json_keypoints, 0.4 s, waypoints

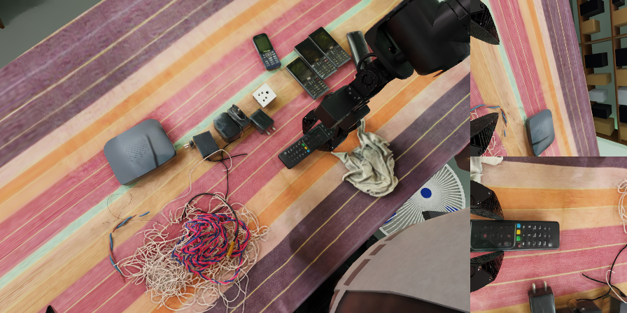R 281 -190 27, 2 37 -93, 100 -6 0, 47. L 371 454 219, 74 -29 -60, -38 -93 -1, 92. Camera 233 114 771, 19 -16 -97, -66 -75 0
{"right": {"points": [277.9, -233.7, 138.2, 247.4, -187.6, 26.5, 314.1, -191.5, 26.7]}, "left": {"points": [282.1, 489.7, 291.5, 350.2, 402.4, 218.7, 392.4, 506.6, 220.1]}}

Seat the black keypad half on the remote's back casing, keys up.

{"right": {"points": [277.4, -233.8, 135.4, 251.1, -188.2, 23.8, 309.0, -191.5, 23.8]}}
